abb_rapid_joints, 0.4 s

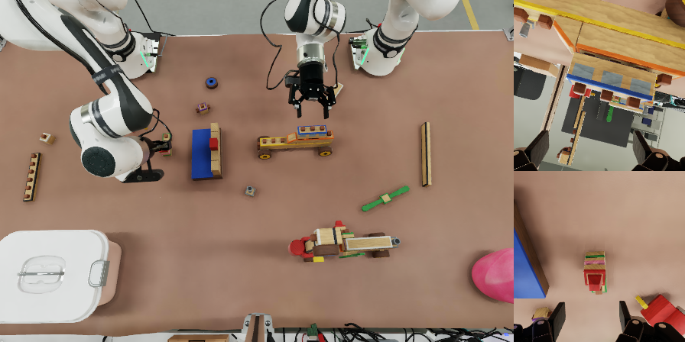R joints -5 25 26 -113 0 106 18, 420 -335 109, -54 -3 -84, 7 -100 -1, 63. L joints -67 4 -1 -153 105 113 9, 378 192 196, 96 2 -27, -9 97 -24, 90. Camera 830 28 933, -35 -2 -94, 0 100 -2
T_ROB_R: MoveAbsJ [-5.2,25.3,26.2,-112.6,-0.2,105.7,18.4], vmax, fine, tool0;
T_ROB_R: g_MoveTo 63.3;
T_ROB_L: MoveAbsJ [-66.5,4.0,-0.7,-152.8,104.6,112.5,8.9], vmax, fine, tool0;
T_ROB_L: g_MoveTo 89.6;

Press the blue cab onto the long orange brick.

T_ROB_R: g_MoveTo 64.0;
T_ROB_L: MoveAbsJ [-61.9,-7.5,3.7,-152.4,93.8,132.2,11.7], vmax, fine, tool0;
T_ROB_L: g_MoveTo 51.7;
